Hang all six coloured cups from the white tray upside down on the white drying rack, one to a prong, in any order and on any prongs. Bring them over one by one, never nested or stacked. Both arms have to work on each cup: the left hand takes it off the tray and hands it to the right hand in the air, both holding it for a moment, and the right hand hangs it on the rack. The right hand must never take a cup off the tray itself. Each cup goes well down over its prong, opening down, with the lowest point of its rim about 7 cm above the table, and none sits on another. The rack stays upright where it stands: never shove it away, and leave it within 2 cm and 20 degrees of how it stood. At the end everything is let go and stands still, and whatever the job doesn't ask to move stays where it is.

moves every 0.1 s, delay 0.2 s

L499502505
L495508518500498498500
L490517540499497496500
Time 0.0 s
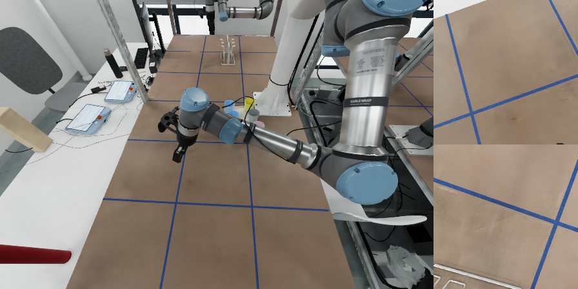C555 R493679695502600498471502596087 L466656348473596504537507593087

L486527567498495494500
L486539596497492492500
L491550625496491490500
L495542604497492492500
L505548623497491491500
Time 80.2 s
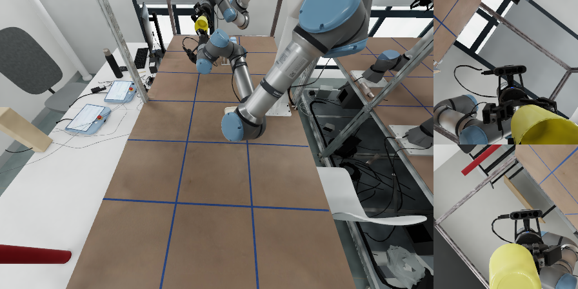C555 R484599538495500400564577497087 L488606524500491600442419493003

R499500488
R499500489
R499500490
R500500492
R500500494500500500460
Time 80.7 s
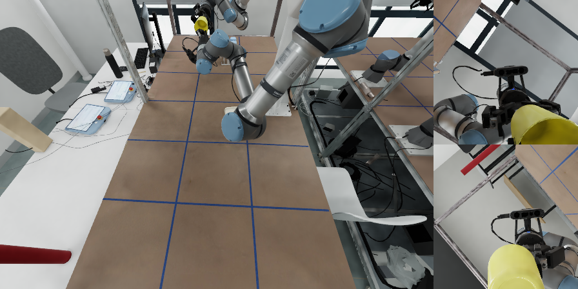C555 R484599534495500400564577497087 L488606524500491600442419493003

R500500496500500500460
R500500498500500500460
hold
R500500500500500500468
R500500500500500500478
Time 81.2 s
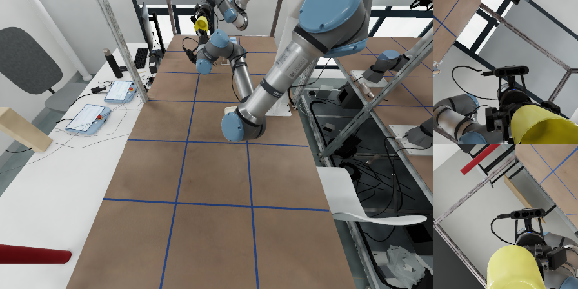C555 R484599532495500400564576497067 L488606524500491600442419493003

R500500500500500500478
R500500500500500500478
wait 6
L500499500500500500538
L500499500500500500538
L500499499500500500538
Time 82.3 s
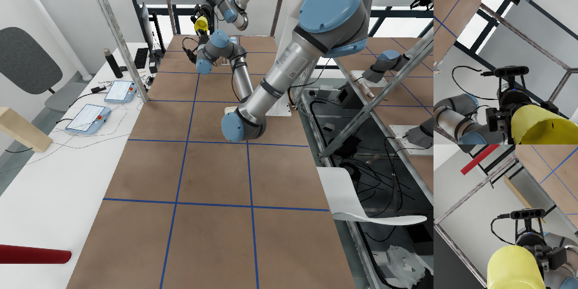C555 R484599532495500400564576496062 L488606524500492600442419493003

L500499497500500500538
R500500502 L500499495500500500532
R500500503 L500500493500500500516
R500500505 L499500492
R500500506 L499500492
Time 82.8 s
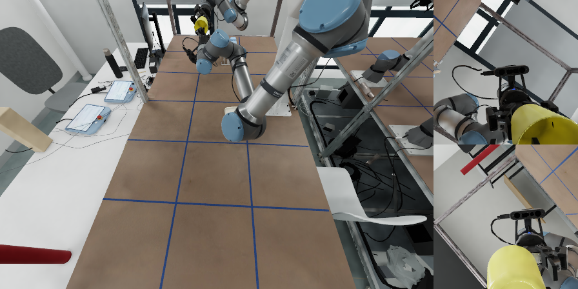C555 R484599532495500400564576496062 L488606523500492600442419493041

R500500507 L499500492
R501500507 L499500492
R501500506 L499500493
R501500506 L499499494
R500499505 L499499494
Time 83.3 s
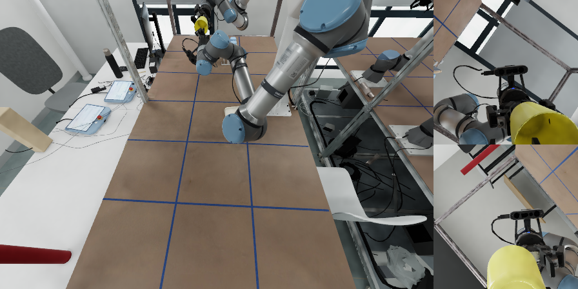C555 R484599533495500400564576496062 L488606521500492600442419493041

R500499505 L499499495
R500499505 L499500495
R500499505 L499500495
R500500505 L499500495
R500500505 L499500495
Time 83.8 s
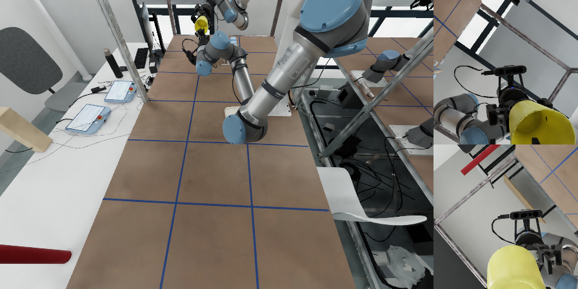C555 R484599534495500400564576496062 L488606520500492600442419493041

R500500505 L499500495
R500500505 L499499495
R501499505 L499499495
R501499505 L499499495
R501499505 L499500495
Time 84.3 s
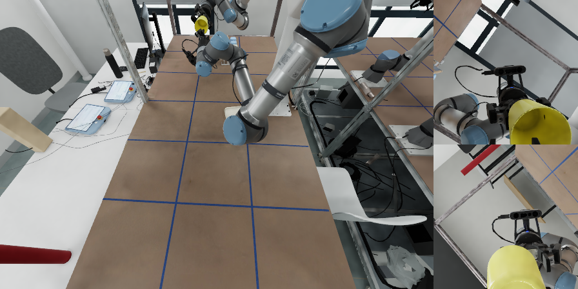C555 R484599535495500400564576496062 L488606519500492600442419493041

R500499504 L499500496
R500500503 L499500497
R500500502 L499500498
hold
hold
